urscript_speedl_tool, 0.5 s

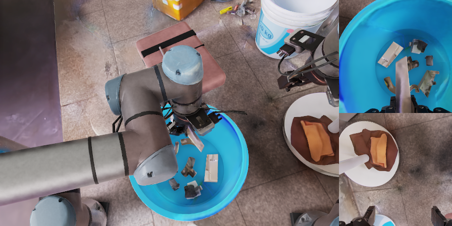R 296 524 338, 14 94 30, -98 16 -6, 87. L -14 641 274, 0 100 -1, -85 -1 -52, 25. Camera 874, -10 88 46, 99 11 0

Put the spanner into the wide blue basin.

speedl(in_tool([0.000, 0.000, 0.000, 0.00, 0.00, 0.00]), a=5) # right
rq_move(1) # right
speedl(in_tool([0.000, 0.001, 0.135, 0.00, 0.00, 0.00]), a=5) # left
rq_move(255) # left
